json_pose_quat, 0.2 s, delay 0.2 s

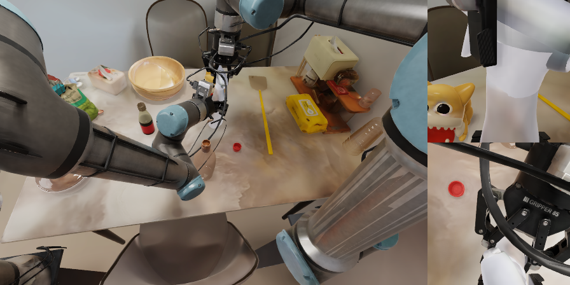R 499 -163 239, 0 0 -100, 24 97 0, 39. L 504 -166 142, 69 -58 -43, -64 -77 0, 48. Camera -50 -18 661, 56 -15 -81, -16 -98 8
{"right": {"position": [0.499, -0.163, 0.239], "rotation": [0.002, -0.119, -0.993, -0.001], "gripper": 0.039}, "left": {"position": [0.504, -0.166, 0.142], "rotation": [0.182, 0.796, -0.289, 0.500], "gripper": 0.048}}

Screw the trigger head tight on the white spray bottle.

{"right": {"position": [0.500, -0.164, 0.244], "gripper": 0.062}, "left": {"position": [0.504, -0.166, 0.133], "rotation": [0.181, 0.797, -0.290, 0.499], "gripper": 0.008}}
